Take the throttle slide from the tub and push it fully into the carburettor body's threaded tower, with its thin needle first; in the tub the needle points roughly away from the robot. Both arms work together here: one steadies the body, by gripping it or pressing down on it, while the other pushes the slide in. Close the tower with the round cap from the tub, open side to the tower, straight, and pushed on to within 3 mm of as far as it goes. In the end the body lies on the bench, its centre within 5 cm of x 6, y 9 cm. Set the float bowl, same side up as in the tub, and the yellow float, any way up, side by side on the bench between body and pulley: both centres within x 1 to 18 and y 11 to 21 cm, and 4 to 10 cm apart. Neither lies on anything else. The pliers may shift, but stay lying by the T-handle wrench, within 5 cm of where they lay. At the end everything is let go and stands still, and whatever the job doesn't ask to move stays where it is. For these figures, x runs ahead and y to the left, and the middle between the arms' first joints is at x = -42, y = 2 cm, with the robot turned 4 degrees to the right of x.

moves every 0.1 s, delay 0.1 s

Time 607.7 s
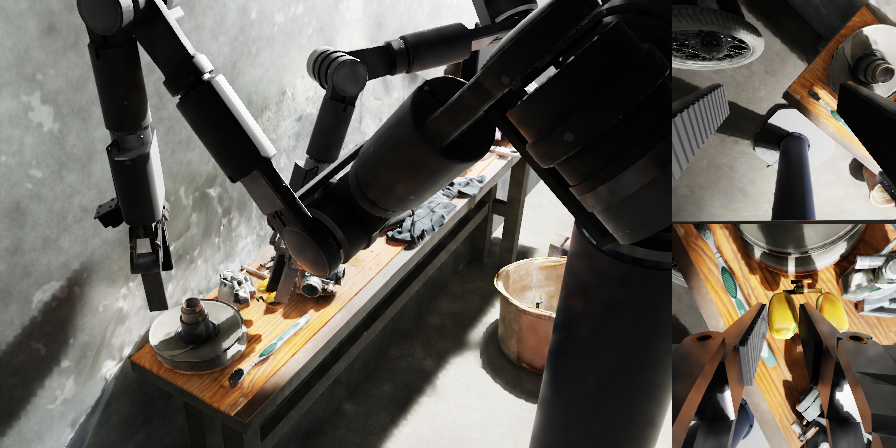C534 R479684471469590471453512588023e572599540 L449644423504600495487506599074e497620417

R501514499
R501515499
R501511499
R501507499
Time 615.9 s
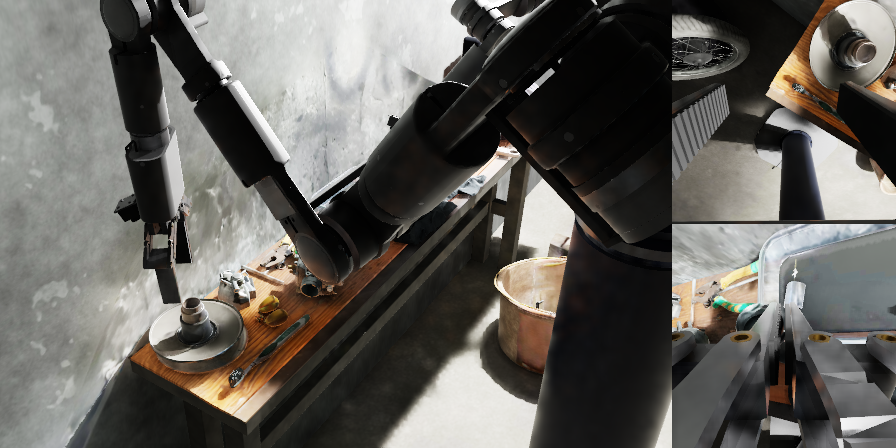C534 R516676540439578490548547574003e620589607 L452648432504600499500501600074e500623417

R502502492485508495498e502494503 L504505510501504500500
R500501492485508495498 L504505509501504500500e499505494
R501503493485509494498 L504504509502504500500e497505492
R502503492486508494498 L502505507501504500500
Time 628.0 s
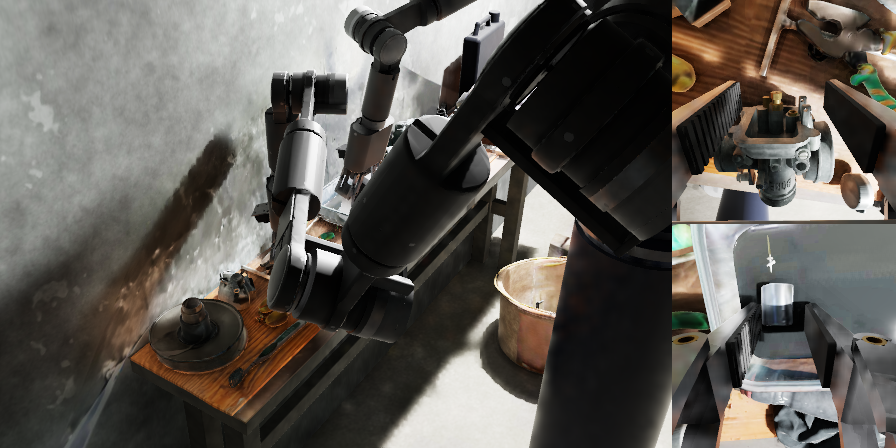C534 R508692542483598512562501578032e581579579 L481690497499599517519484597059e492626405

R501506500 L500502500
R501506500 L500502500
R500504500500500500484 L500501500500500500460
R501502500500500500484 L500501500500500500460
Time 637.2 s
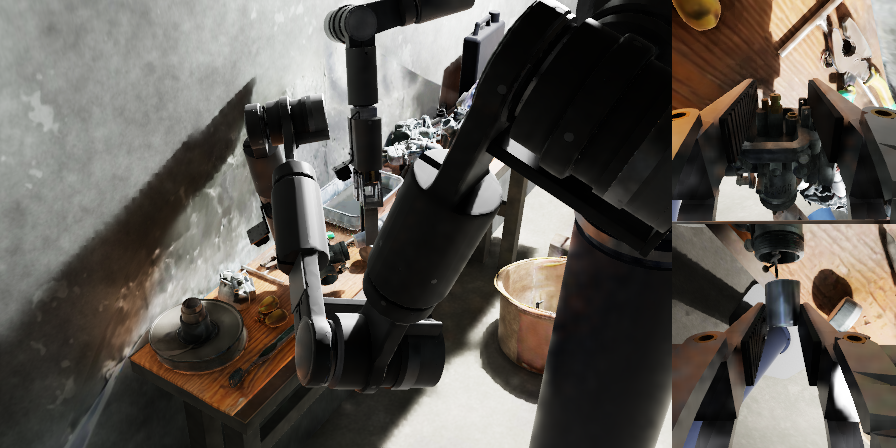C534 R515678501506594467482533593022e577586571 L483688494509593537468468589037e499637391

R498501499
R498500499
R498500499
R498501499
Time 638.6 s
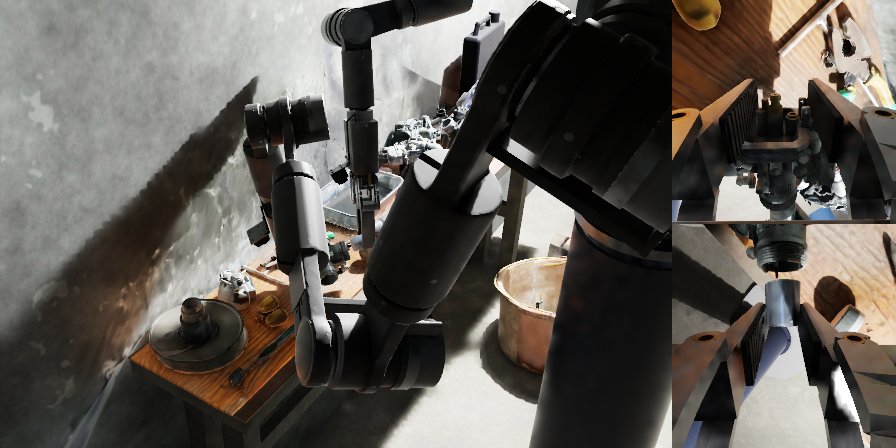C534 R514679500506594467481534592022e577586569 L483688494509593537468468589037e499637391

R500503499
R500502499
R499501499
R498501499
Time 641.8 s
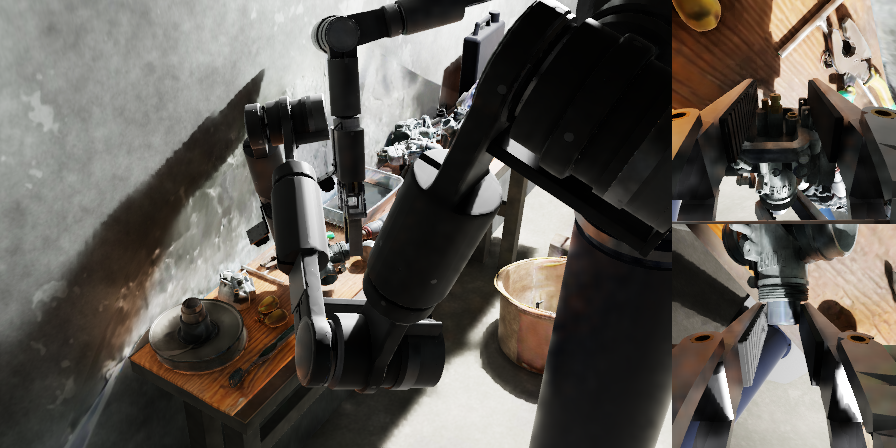C534 R509681498506594467481534592028e574588562 L483688494509593537468468589037e499637391

hold
hold
hold
R504500501
R508499502
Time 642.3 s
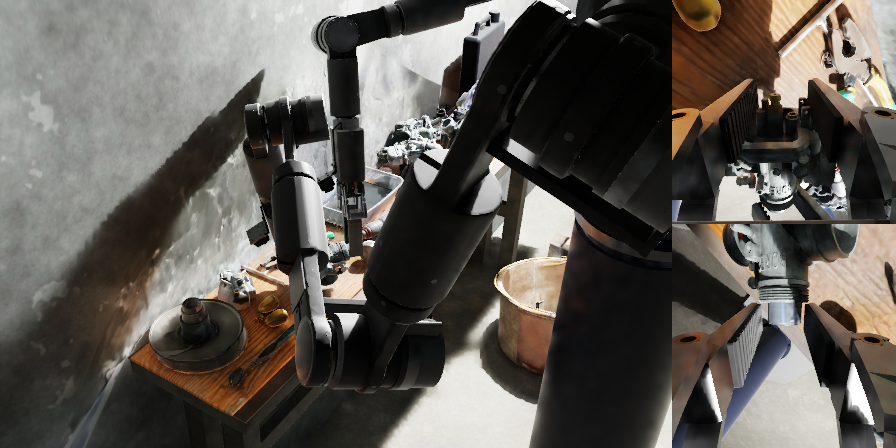C534 R509681497506594467481534592031e574588562 L483688494509593537468468589037e499637391

R507499502500501506500
R505499503501502512500
R507500506502502514500
R506501506502502514500
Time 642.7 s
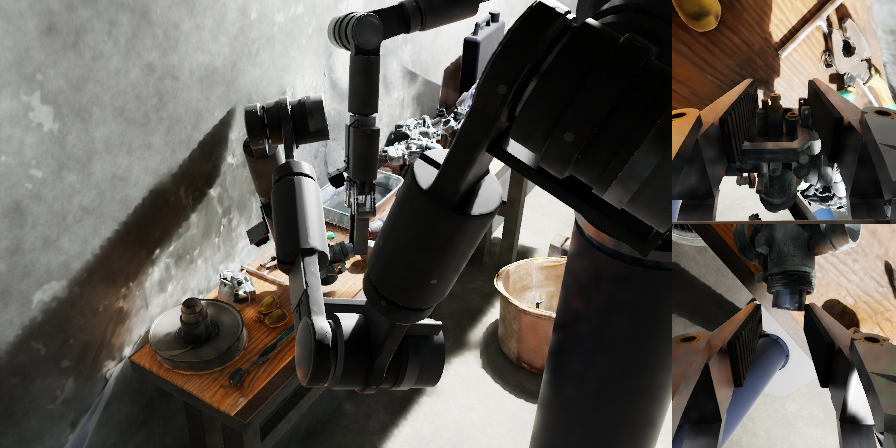C534 R511680497494594467480531593031e580589572 L483688494509593537468468589037e499637391

R507500504501501514500
R507500504501502513500
R507501504502503513495
R507501503502502514495
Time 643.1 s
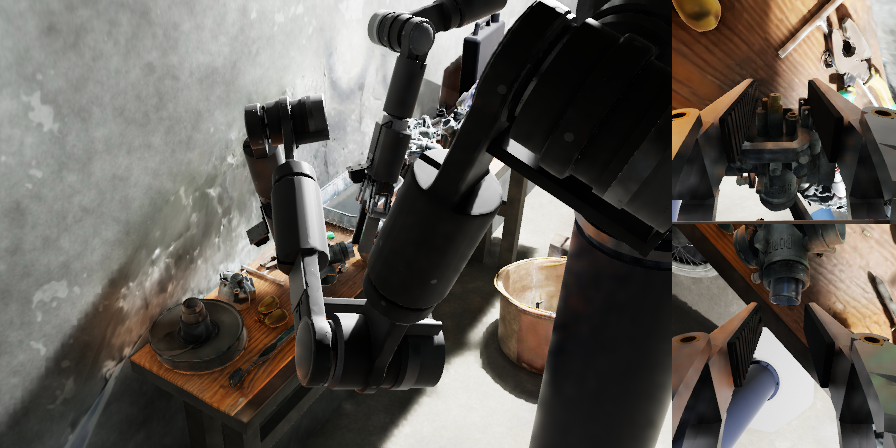C534 R512680498473591470478525594031e588590583 L483688494509593537468468589037e499637391

R506501501502500508470
R504501501501499501474
R500500501500500500487
hold
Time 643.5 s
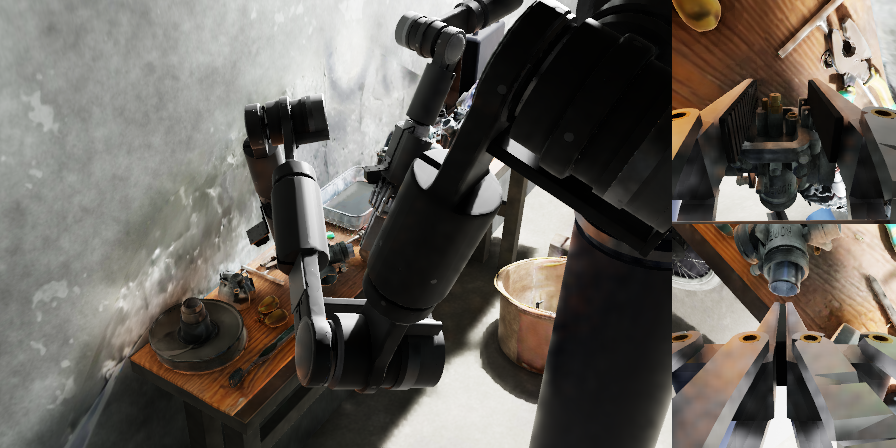C534 R514681499464589471476521595000e592590587 L483688494509593537468468589037e499637391

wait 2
R497501499
R494501498
R493501498
R494502498
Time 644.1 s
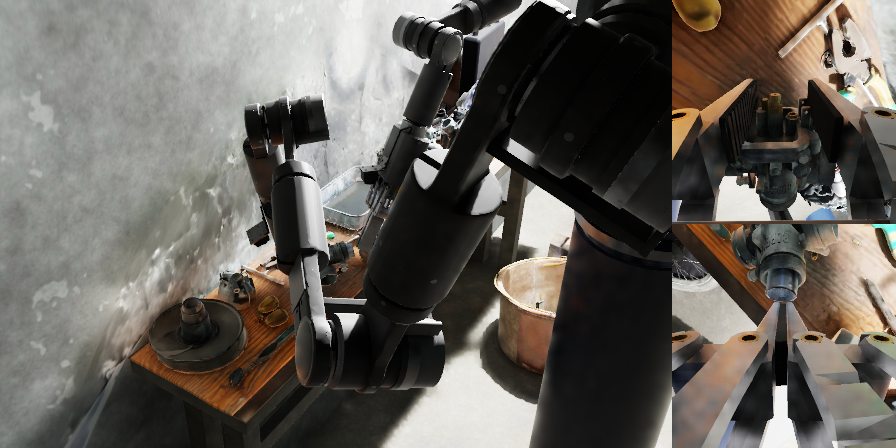C534 R512681499463589472477520595000e591590586 L483688494509593537468468589037e499637391

R494502498
R494502498
R493501498
R493501497
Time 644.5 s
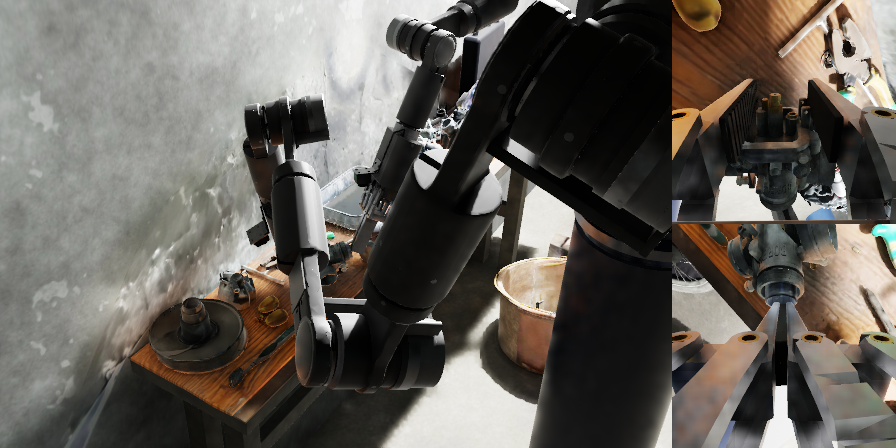C534 R510682499464589472477520595000e590591585 L483688494509593537468468589037e499637391

R501500499
R509498502
R511498505500501499514
R509499506500503498505 L500500500500500499490
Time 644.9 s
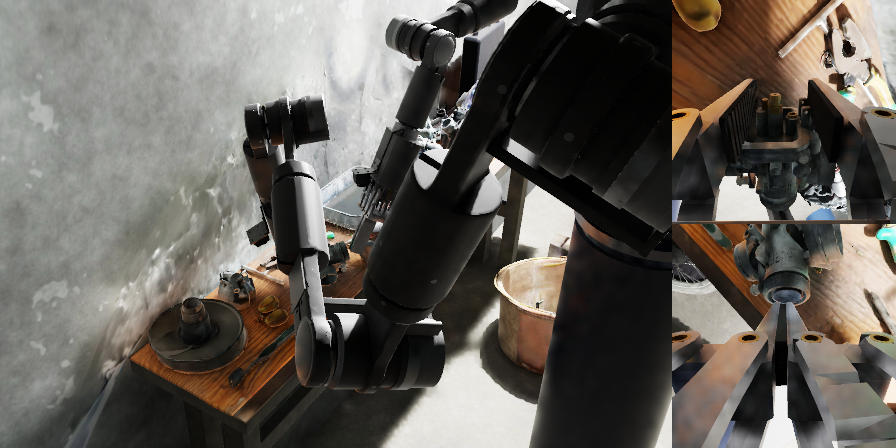C534 R510681498463589471477521595000e590591584 L483688494509593537468468589037e499637391

R506499504500510496506
R502499503499515494500 L500500500500500499490
R501499502499515494506e495504491 L501501500501500498490
R501499501499515494506 L501500500
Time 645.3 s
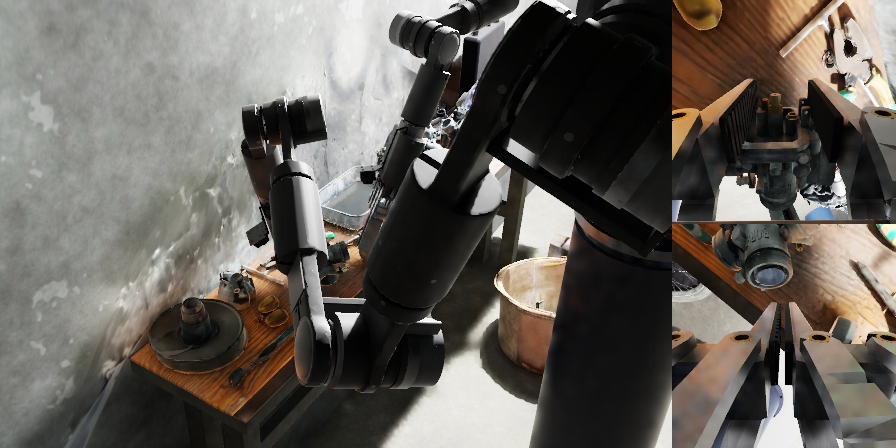C534 R513681500466591477495523597003e589591584 L483688494510592537467468589037e499637391

R501499500499515495507 L500501499
R500499501500516495505 L501501499500500498490
R501499501500516495507
R501499501500515495505 L500500500501499499490
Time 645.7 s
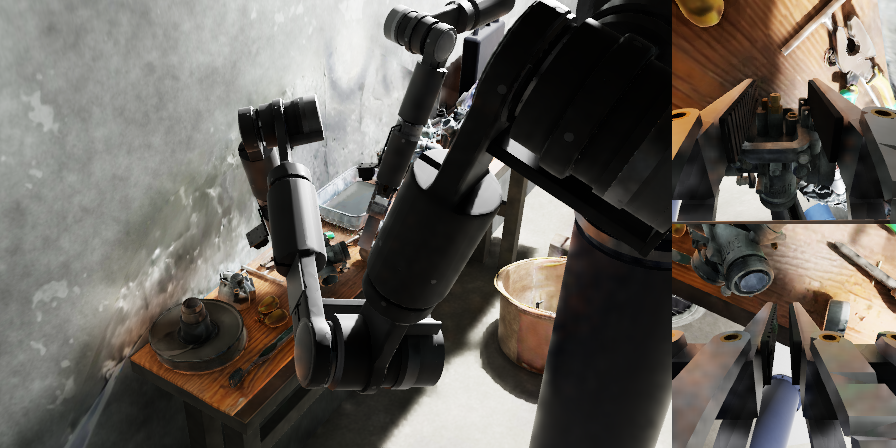C534 R513681501469594484521523595010e586591580 L483688493512592537466468589037e499637390

R501499502500515496507 L501500500501500498490
R500499501500516496505 L502501499
R500499501500516496507 L500501499501499498490
R500499501500516497505
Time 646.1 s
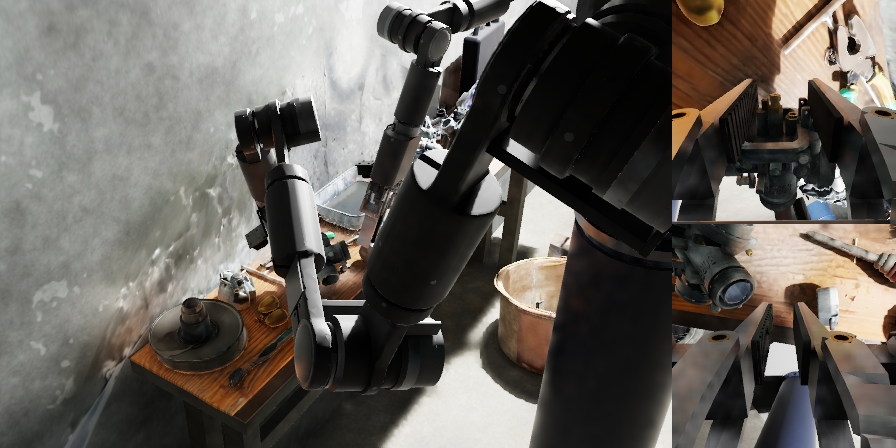C534 R514680503473596492546520587016e583592575 L484688493513591538466468588037e499637390

R501499501501516497507 L501501499
R501499501501516497505 L502500500501500498490
R500499501501516497507
R501500501501516498505 L500501499
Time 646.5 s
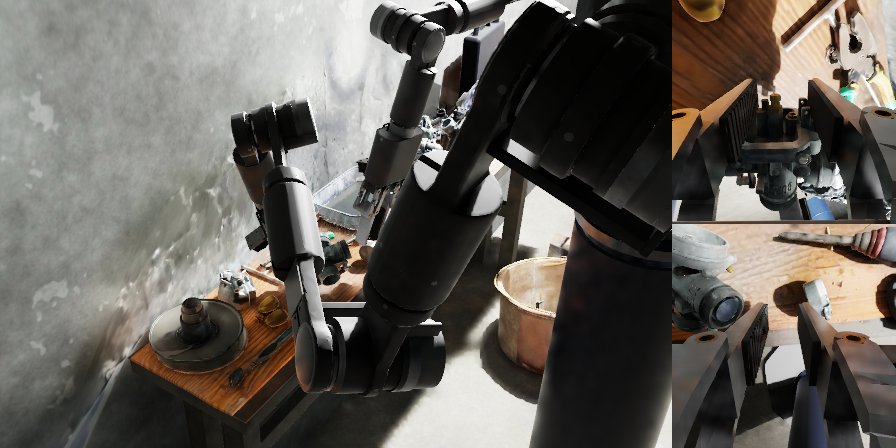C534 R514680504476597500567516572023e580592570 L484688493514591539465468588037e500638389

R501499501501517498507 L501501499501500498490
R501499501501517498505
R500499501501516499507 L500501500
R501500501502516499505 L501501500500500498490
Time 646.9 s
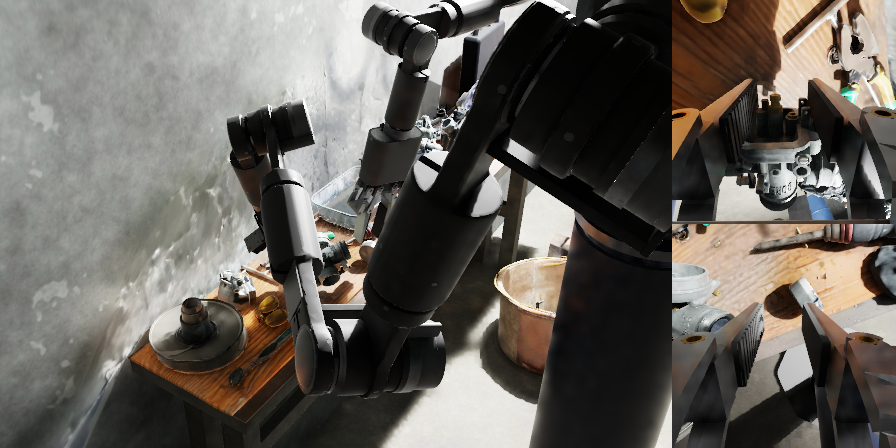C534 R514680505480598508584513552029e577593565 L484688493516590540464468588037e500638389

R501500502502516499507e496508484
R501499500502516500505e497508485 L500500500501500498490
R501500500502517500507
R501500501502515500505 L501501499
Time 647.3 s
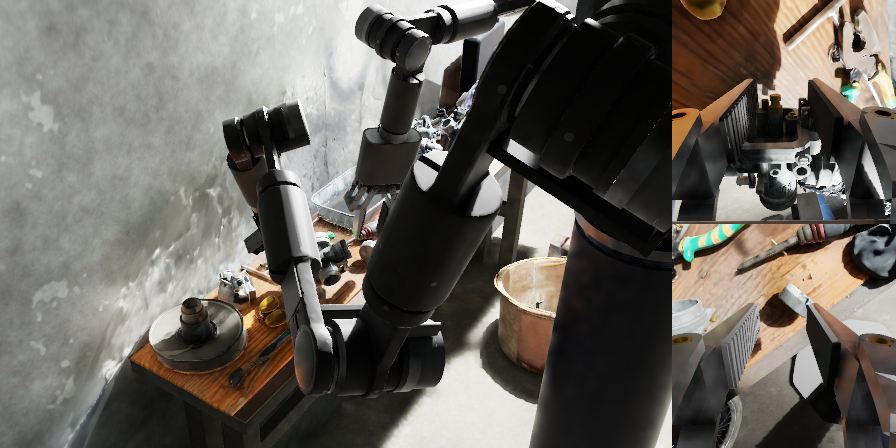C534 R514679507484597516595511529036e576595559 L484688493517590540464468588037e499638389

R500500500501509500500
R500500500501508500505 L501500500501500498490
R501500501502512500505
R501500500502510500500 L500501499
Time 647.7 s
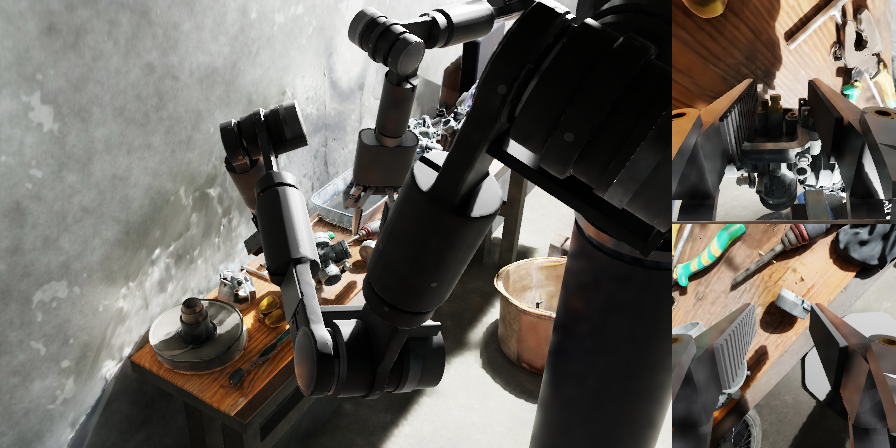C534 R514679508487597521599511512040e574595555 L485689493519589541463468587037e500638388

R501499500502510501505
R501499501502512501505 L501500500501500498490
R500500500501510501500
R500500501502510501505e500507489
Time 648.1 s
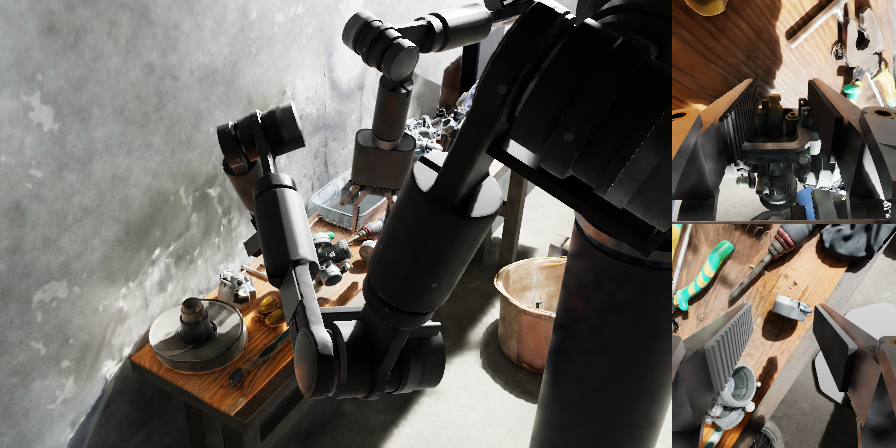C534 R514679508490596526599512495045e573596550 L485689493520589541463468587037e500638388

R501500502503511501505e500507487 L501500500
R502501498502511501500
R502500499502511501505 L501500500500500498490
R501500501502511502505 L501501499
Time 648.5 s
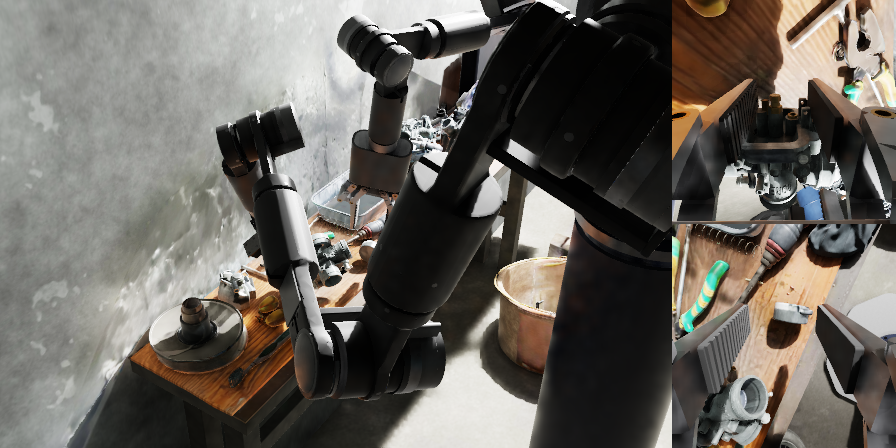C534 R514679510493595531597514479049e573597546 L485689493521589541462468587037e500638388

R501500501502510502500
R501500500501505500500
hold
Re502504498
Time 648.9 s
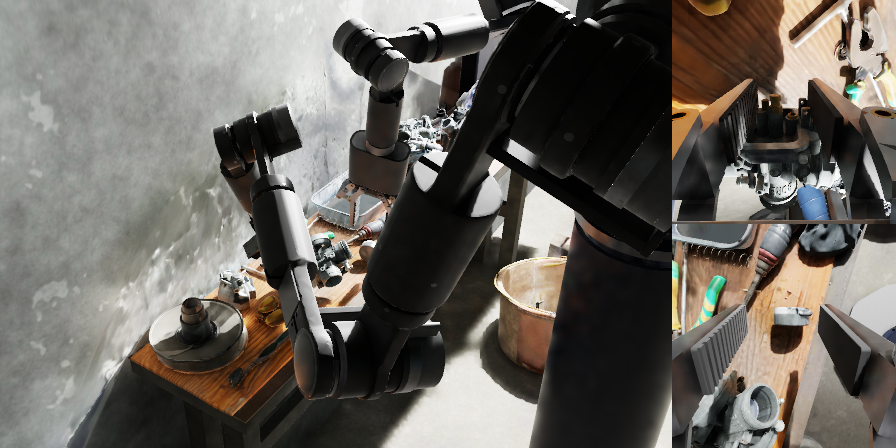C534 R515679510495594534593516468051e572598543 L485689492521589541462469587037e500638388

Re502504498
hold
hold
hold
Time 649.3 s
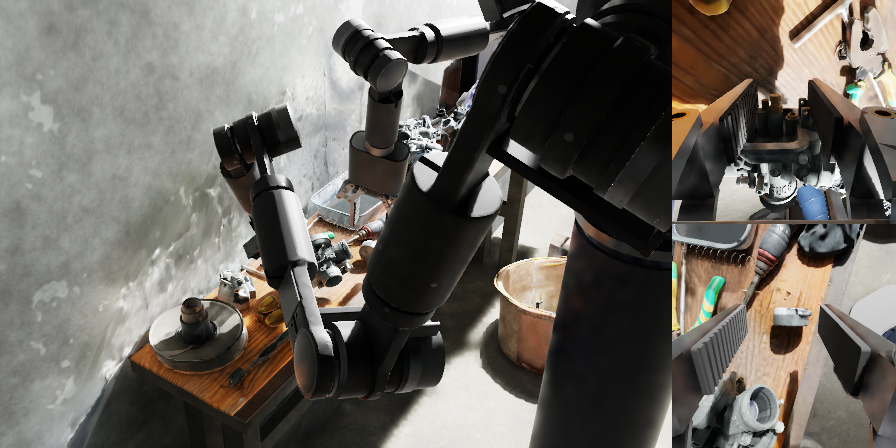C534 R515679510496594534593516468051e572599542 L485689492521589541462469587037e500638388

hold
R499506499
R499512498501501500500
R500514498
R500514497500501500500
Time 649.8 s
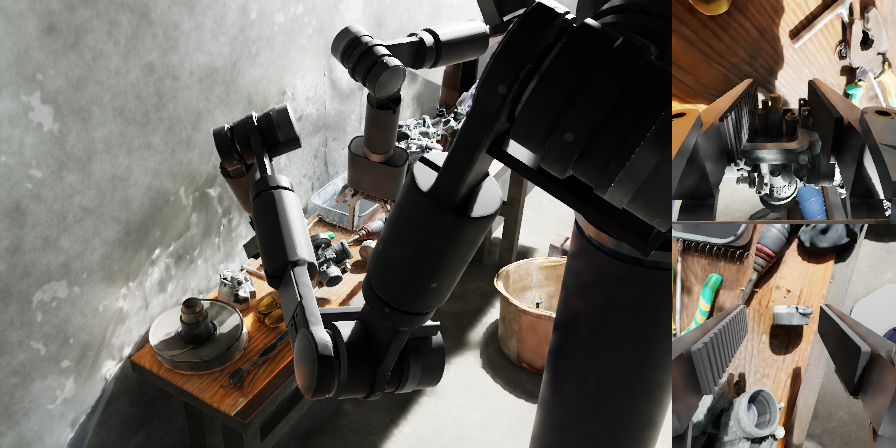C534 R514682510496594534593516467051e573600541 L485689492521589541462469587037e500638388

R500514498e505512492
R500512498500501500500e505512491
R501513497
R501514499
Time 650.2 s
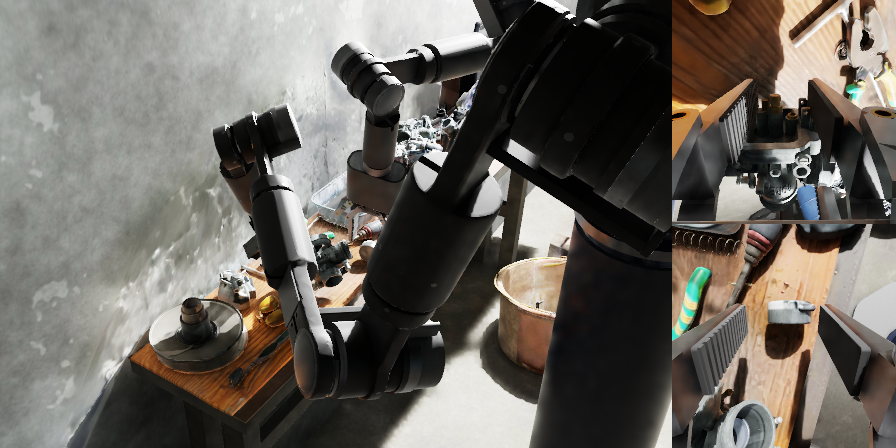C534 R514687509496594535593517466051e574603538 L485689492521589541462469587037e500638388

R501514500
R501511500
R501507499
R500506499e505509495
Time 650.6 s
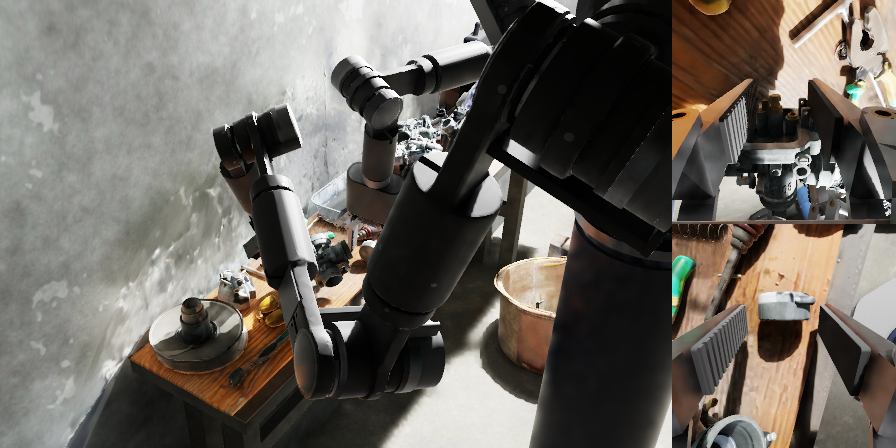C534 R514692509496594534592516466051e575605537 L485689492521589541462469587037e500638388

R500503500500500500478e504508496
R502502499499501500478
R501500500500500500486
R501500500500500500493
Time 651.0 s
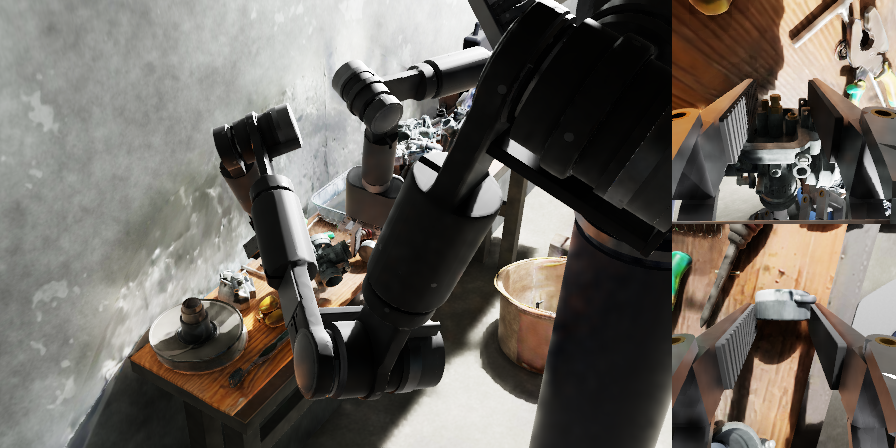C534 R514694509496594534593517466038e576607535 L485689492521589541462469587037e500638388

R500500500500500500493
R500500500500500500493
R500486499500498500490
R500471498500495500490
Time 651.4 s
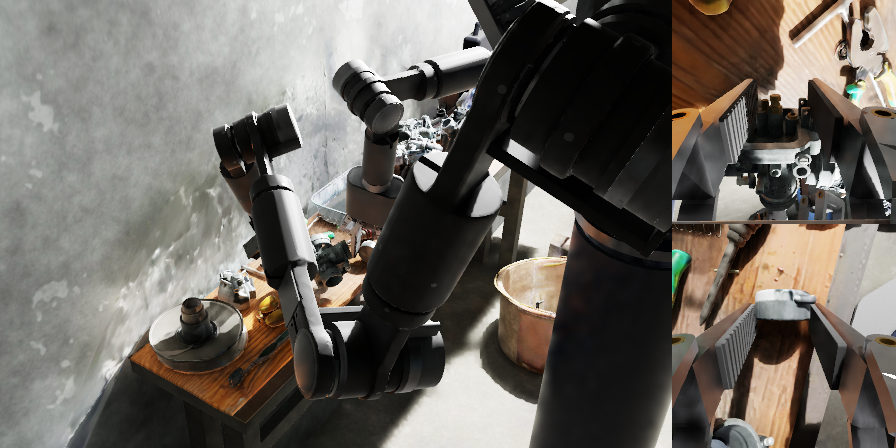C534 R514693508496594534593516466038e576607536 L485689492521589541462469587037e500638388

R498475497500490500490
R498484497500486500490
R499487497500486500490
R499487497500485501490
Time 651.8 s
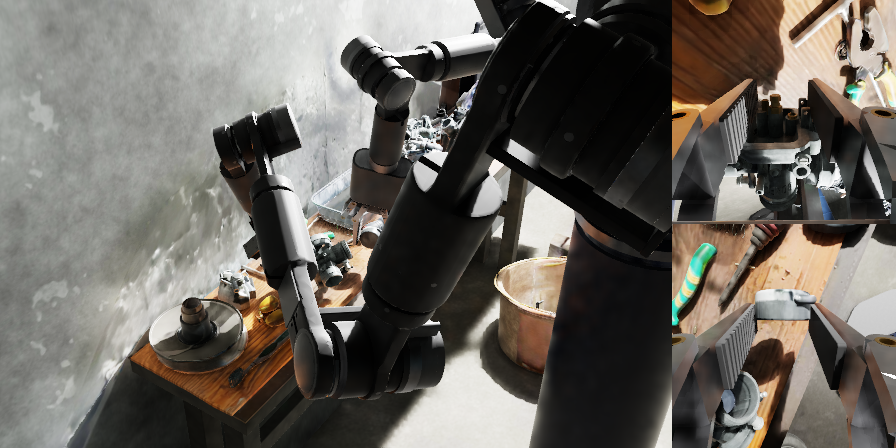C534 R514684506491594532597515482038e575605540 L485689492521589541462469587037e500638388

R499486497500485501490
R499487497501486501490
R499492499501492500490
R500498501
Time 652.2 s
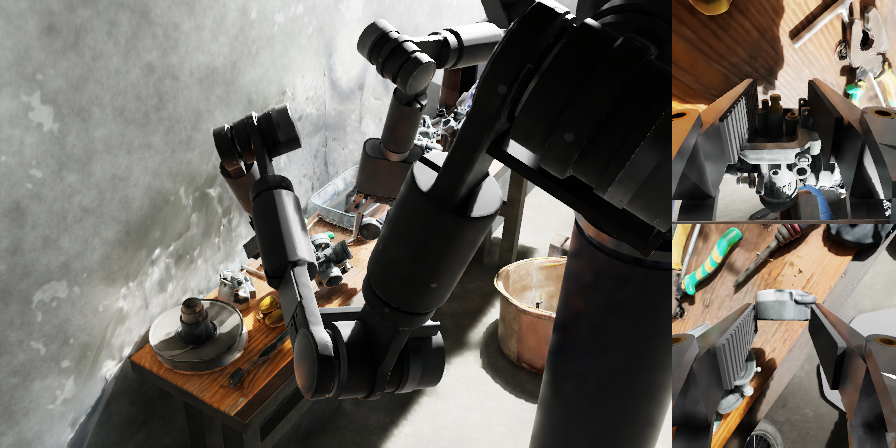C534 R514679504484594530599516502038e575603544 L485689492521589541462469587037e500638388

hold
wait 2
R500500500499493498490
R500500500498486495490
R500500502498485494490
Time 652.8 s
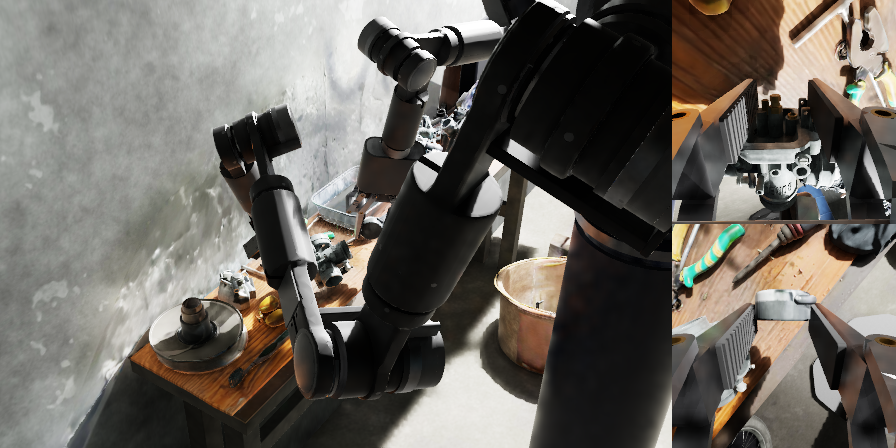C534 R515679504485595528599513511038e575602546 L485689492521589541462469587037e500638388

R499500502498485494490
R499500502498485494490
R500500502498485495490
R500499502498485495490
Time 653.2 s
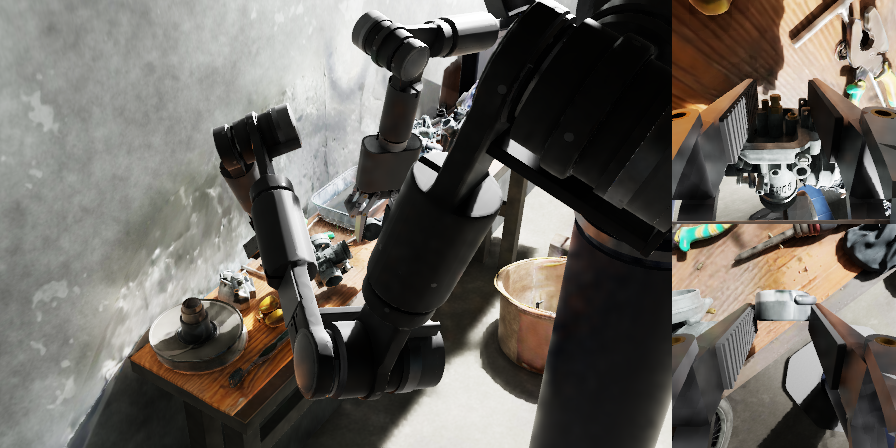C534 R516679504487597521594505535038e575600550 L485689492521589541462469587037e500638388

R500500502498484495490
R500500501497484496490
R500500502497485496490
R500500503498484496490
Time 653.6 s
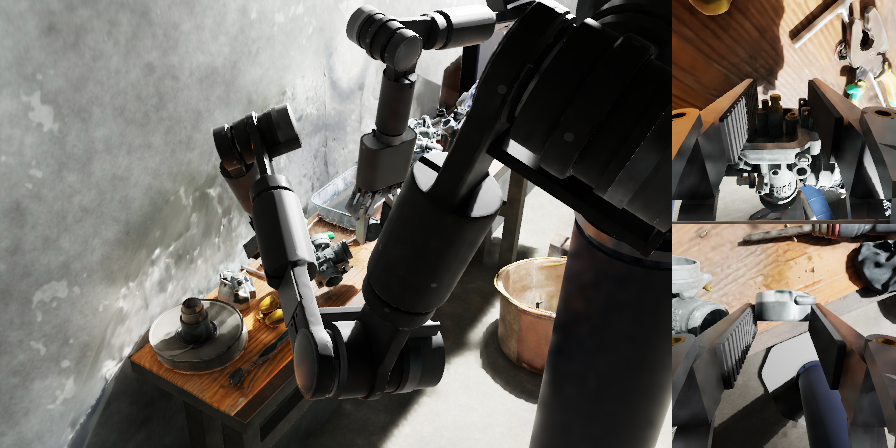C534 R516679504490598514582500558038e575598554 L485689492521589541462469587037e500638388

R500500501497484496490
R499500501497485496490
R499500502497484497490
R500500502497484498490
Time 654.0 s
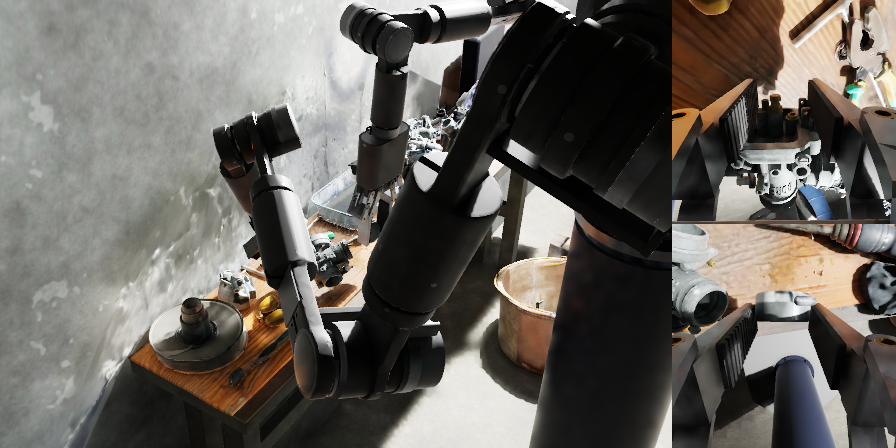C534 R516679504493599507564499577038e576597557 L485689492521589541462469587037e500638388

R500500502497484497490
R500500501496484497490
R500500501496485498490
R500500502496484499490
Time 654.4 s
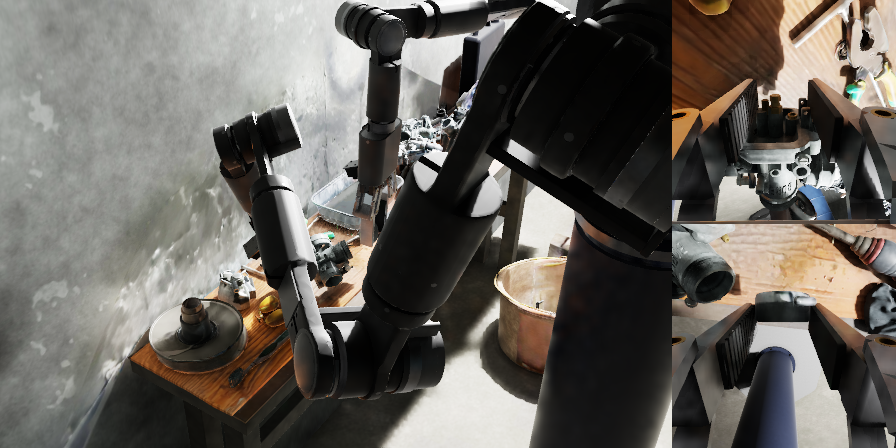C534 R517679504496600500542501591038e576596560 L485689492521589541462469587037e500638388

R500500502496484499490
R500500502496485499490
R499500501496484499490
R500501501496484499490
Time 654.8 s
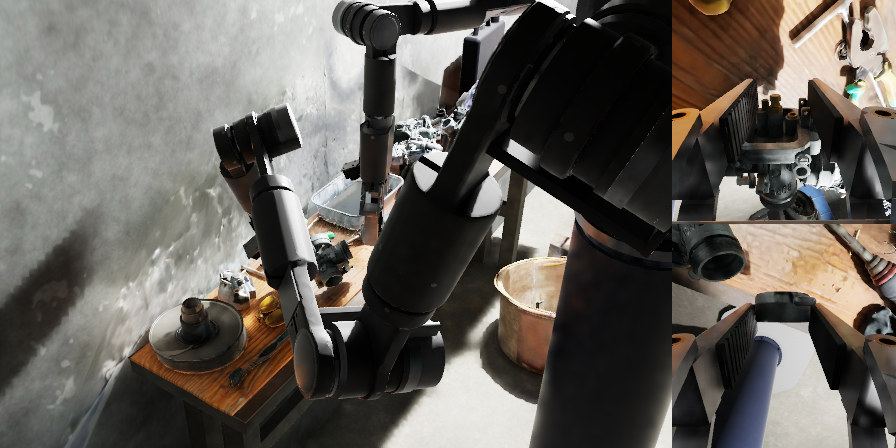C534 R517679504499600493517507598038e577595563 L485689492521589541462469587037e500638388

R500500501496484499490
R500500501496484500490
R499500501495485500490
R500501501495484500490
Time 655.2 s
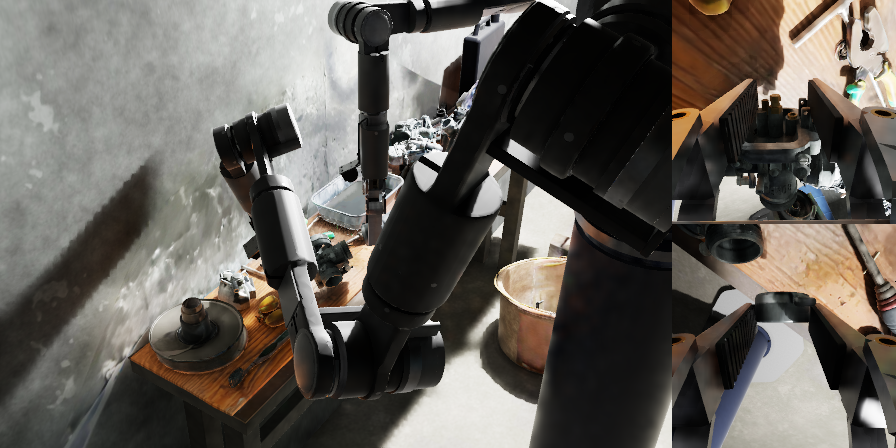C534 R517679504502599487491513599038e578595564 L485689492521589541462469587037e500638388

R500500501495484501490
R500500500495485501490
R500500501495485501490
R500501501495484502490
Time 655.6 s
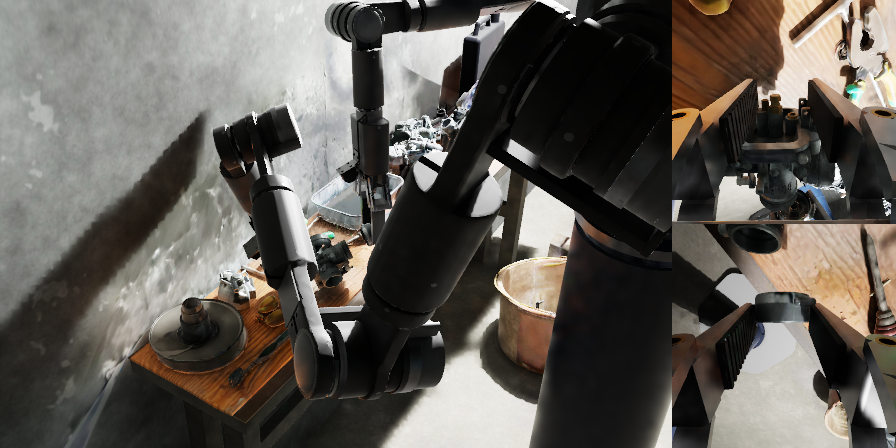C534 R517679504505598480467521592038e579595566 L485689492521589541462469587037e500638388

R500501501495485502490
R499501499496491501490
R498501498499497500490
R498501497
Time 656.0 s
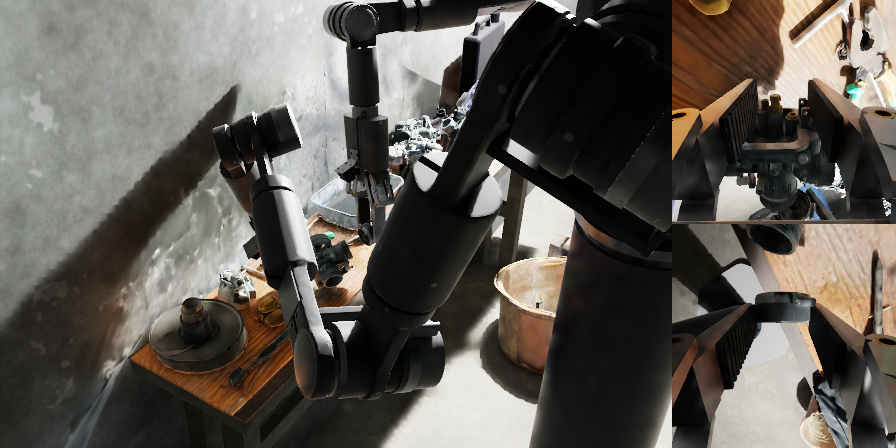C534 R516679505507597475451525583038e579595566 L485689492521589541462469587037e500638388

R498501497499499500490
R498500497
R499500499500499500490
R499500498
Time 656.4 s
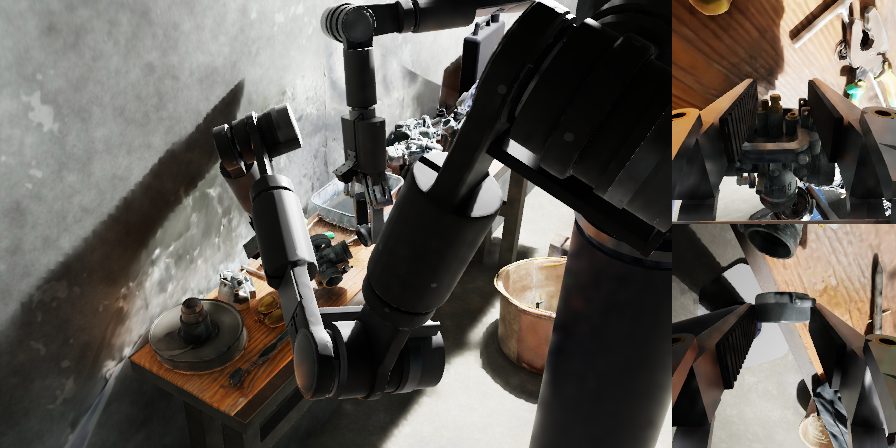C534 R515679504508596475450525583038e578595565 L485689492521589541462469587037e500638388

R498500498
R498500498
R498501498
R498501498
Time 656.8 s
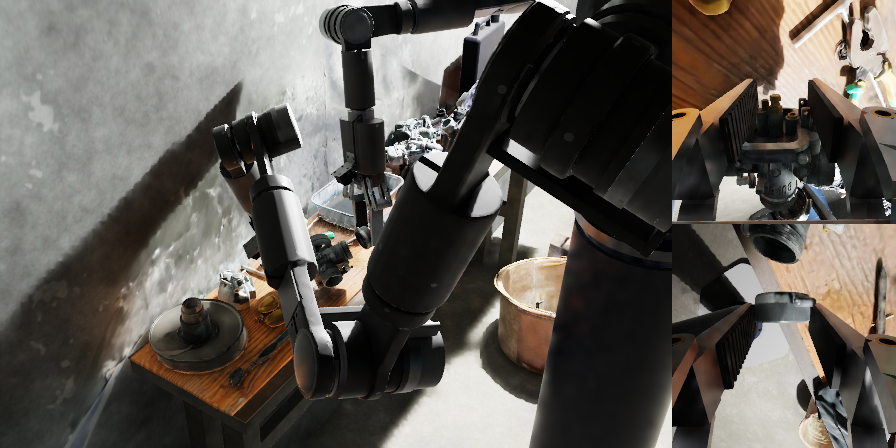C534 R515679503508596475449526582038e578595564 L485689492521589541462469587037e500638388

R499500498
R499500498
R498500499
R498500499
